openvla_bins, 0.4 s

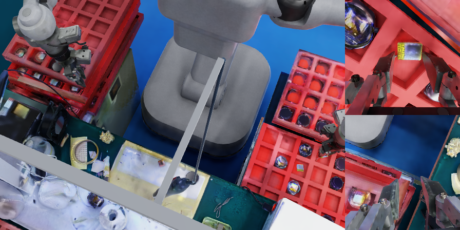R -300 -115 1301, 23 47 85, 10 86 -50, 31. L 580 152 1474, 0 38 93, 97 -21 9, 37. Camera 1313, 0 -38 -92

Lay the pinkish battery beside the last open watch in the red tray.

128 128 128 128 128 128 91 126 123 113 128 128 128 104
